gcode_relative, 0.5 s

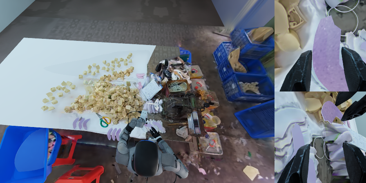R 213 -67 90, 77 56 -32, 49 -19 85, 37. L 304 3 96, 46 -21 -86, -25 -96 10, 31. Camera 56 53 1109, 46 3 -89, 8 -100 0

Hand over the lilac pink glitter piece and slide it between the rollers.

T1 G91 G1 X1.4 Y2.2 Z5.0 A-3.8 B-5.1 C2.8 S36.5
T2 G91 G1 X2.5 Y-2.9 Z3.4 A0.1 B0.1 C0.3 S20.9
